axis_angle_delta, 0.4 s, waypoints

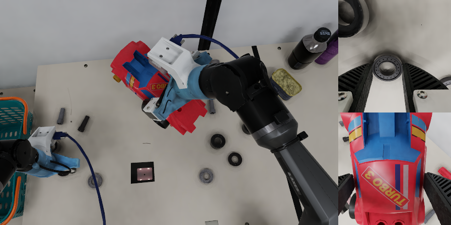R 409 -52 228, 40 44 -81, 73 -68 -1, 95. L 276 268 17, -2 0 -100, -6 -100 0, 39. Camera 169 -44 723, 33 -3 -94, -11 -99 -1

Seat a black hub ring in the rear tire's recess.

right position: 0.0 0.0 0.0; gripper: 5.4
left position: 2.9 -2.7 4.4; rotation: 0.02 -0.92 -0.39 13.7; gripper: 2.6
